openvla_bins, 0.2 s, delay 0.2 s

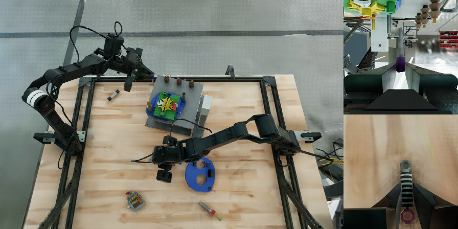R -59 201 1015, -59 28 75, 15 -88 45, 13. L -85 -162 968, 95 28 16, 19 -88 43, 13. Camera 1023, -1 -43 -90

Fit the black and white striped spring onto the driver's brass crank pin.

120 91 106 120 128 154 0 127 127 128 128 128 127 0
